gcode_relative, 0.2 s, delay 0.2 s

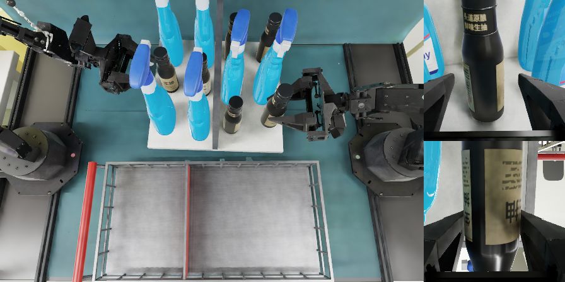R 80 -134 185, 2 95 -32, -100 2 -1, 41. L 214 176 130, -20 -98 -1, -98 20 -3, 58. Camera -140 5 688, 28 1 -96, 0 -100 0

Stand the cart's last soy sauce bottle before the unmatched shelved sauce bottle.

T1 G91 G1 X-0.6 Y0.6 Z-11.9 A0.2 B-0.6 C0.5 S0.0
T2 G91 G1 X0.0 Y0.0 Z0.0 A0.0 B0.0 C0.0 S58.3
